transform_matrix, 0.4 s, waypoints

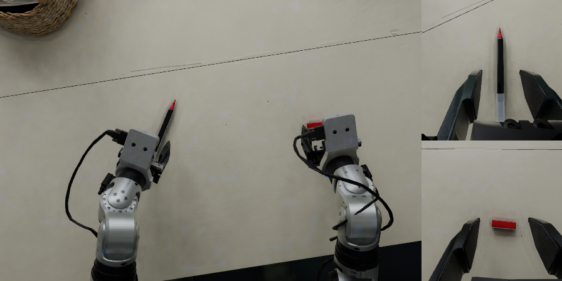R 396 -182 45, 71 3 -71, 7 -100 2, 57. L 408 127 44, 61 -34 -72, -47 -88 1, 44. Camera 355 29 853, 5 -1 -100, -12 -99 0
right matrix: 0.705 0.072 0.705 0.396 0.068 -0.997 0.034 -0.182 0.705 0.024 -0.708 0.045; gripper: 0.057
left matrix: 0.635 -0.475 0.609 0.408 -0.333 -0.880 -0.339 0.127 0.697 0.012 -0.717 0.044; gripper: 0.044

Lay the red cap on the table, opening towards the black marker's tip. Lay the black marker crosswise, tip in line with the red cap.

right matrix: 0.725 -0.024 0.688 0.402 -0.020 -1.000 -0.014 -0.180 0.688 -0.003 -0.725 0.043; gripper: 0.056
left matrix: 0.633 -0.476 0.610 0.408 -0.333 -0.880 -0.340 0.126 0.698 0.012 -0.716 0.044
